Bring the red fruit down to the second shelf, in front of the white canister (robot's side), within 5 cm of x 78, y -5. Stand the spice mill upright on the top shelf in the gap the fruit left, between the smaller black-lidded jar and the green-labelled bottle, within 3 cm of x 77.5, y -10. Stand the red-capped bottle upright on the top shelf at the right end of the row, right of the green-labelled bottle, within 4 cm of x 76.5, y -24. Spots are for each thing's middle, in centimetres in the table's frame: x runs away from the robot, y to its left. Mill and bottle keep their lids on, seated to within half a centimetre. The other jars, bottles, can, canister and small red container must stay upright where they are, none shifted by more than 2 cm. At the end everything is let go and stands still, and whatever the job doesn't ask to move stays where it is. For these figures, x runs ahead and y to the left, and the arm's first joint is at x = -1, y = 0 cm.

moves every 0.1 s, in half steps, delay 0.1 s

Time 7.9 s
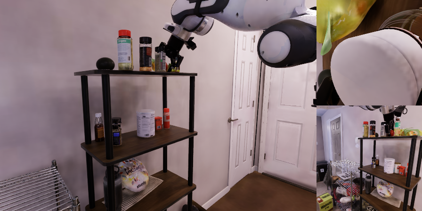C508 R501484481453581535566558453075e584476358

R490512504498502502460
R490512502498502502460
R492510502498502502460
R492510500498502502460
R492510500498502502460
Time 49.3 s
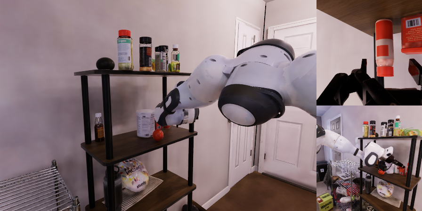C508 R514549506488549586401501485066e552500347

R486504505
R486504505
R486504505
R486504505
R486504505
R488504504
R492502504
R494502504
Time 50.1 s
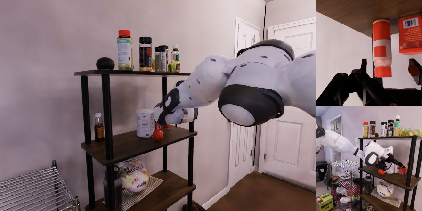C508 R513549507487550586401500485066e553500348

R496504502
R496504500
R496502500
R496502500
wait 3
R496504512
R495504526
R492506548
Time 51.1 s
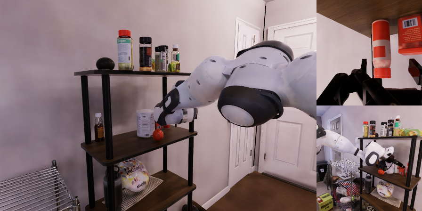C508 R513550508487550585401500485066e553502350

R491506568
R487508579
R485508579
R484506559
R480506549
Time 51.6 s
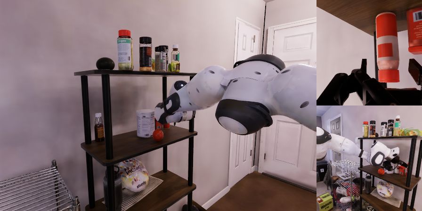C508 R513551520488551585401500486066e555509358

R478502543
R479498531
R483496527
R487496525
R489494516
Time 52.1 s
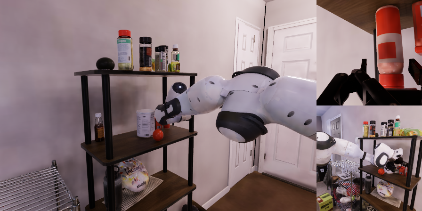C508 R511553525487551585401500485066e557515365

R490494512
R492492506504498498460
R492492502502498498460
R494492502502500498460
R496492502502500498460
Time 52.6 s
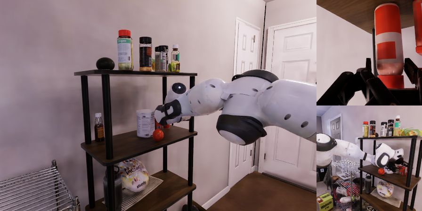C508 R510553526487551585401500485045e558517366

R496492502502500498460
R498492502502500500460
R498492502502500500460
R498492502502500500461
R498492502
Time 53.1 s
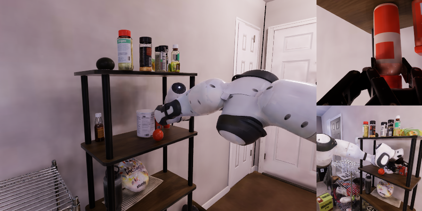C508 R510553526486551585401500484039e558517366

R498492502
R498492502
R498492502
R500482496
R502476492
R502472488
R501470482
R501478482
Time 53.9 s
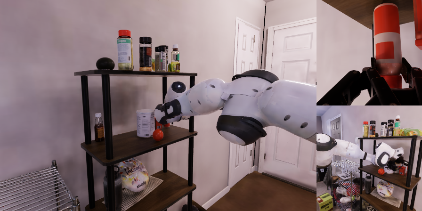C508 R510550527487549586401501484039e558517366

R503484482
R505492484
R507496484
R509498484
R509498484
R507498484
R507498484
R507498484
R507498484
R507498484
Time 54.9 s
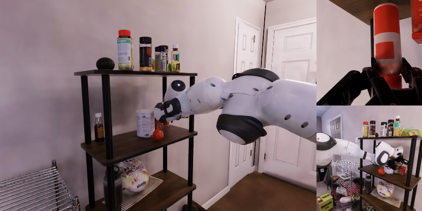C508 R509548526486549586401500484039e558516366

R507498486
R510500490
R508502494
R508504496
R506504498
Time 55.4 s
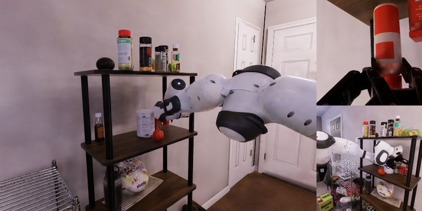C508 R509547525487549586401499485039e557514364

R504504498
R504504500
R504504500
R504504500
R504502500
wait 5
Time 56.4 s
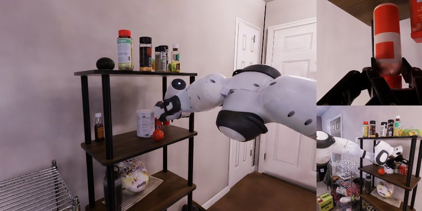C508 R510547525487550586401500485039e557514364

hold
hold
hold
hold
hold
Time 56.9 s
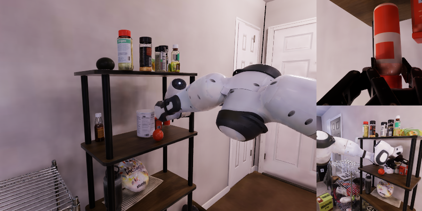C508 R510548525487550586401500485039e557513364

hold
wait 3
R503502484
R505502468
R510500440
R513496417
